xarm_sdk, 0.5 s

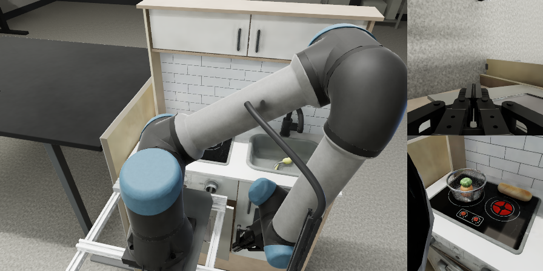R 174 -175 -229, -9 61 -79, 1 79 61, 1. Camera -345 -182 632, 77 17 -62, 22 -98 0
arm.set_servo_cartesian([174.0, -175.1, -229.4, 142.2, -4.8, -177.4])
arm.set_gripper_position(11)

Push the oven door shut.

arm.set_servo_cartesian([205.2, -143.5, -293.3, 133.1, 3.1, -183.2])
arm.set_gripper_position(0)
